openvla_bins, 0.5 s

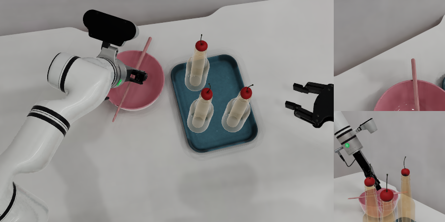R 259 -28 892, -85 -32 43, 46 -84 28, 35. L -79 -88 983, 17 -11 98, 93 33 -12, 40. Camera 1033, 0 -31 -95

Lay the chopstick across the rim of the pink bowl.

128 128 128 128 128 128 140 121 126 96 128 128 128 164
